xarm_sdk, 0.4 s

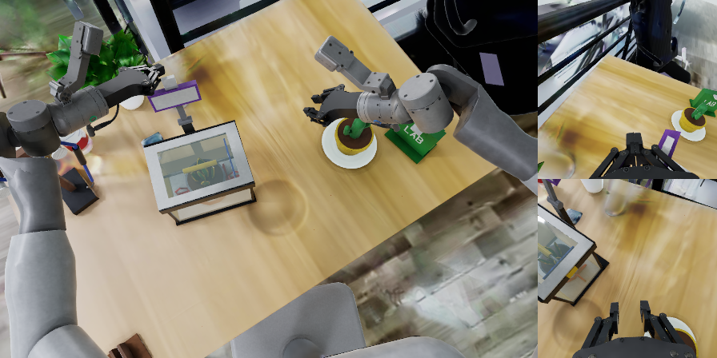R 547 -77 309, 49 51 -71, 72 -69 0, 26. L 657 212 354, 55 -76 -35, -72 -65 27, 0. Camera 177 83 1025, 31 -6 -95, -18 -98 0
right.set_servo_cartesian([547.0, -77.0, 309.2, 180.0, -44.8, 46.5])
right.set_gripper_position(301)
left.set_servo_cartesian([657.2, 211.6, 354.5, 142.3, -64.1, -13.2])
left.set_gripper_position(0)

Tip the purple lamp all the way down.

right.set_servo_cartesian([547.0, -77.0, 309.1, 180.0, -44.8, 46.5])
right.set_gripper_position(305)
left.set_servo_cartesian([602.4, 204.9, 360.4, 144.1, -62.8, -15.7])
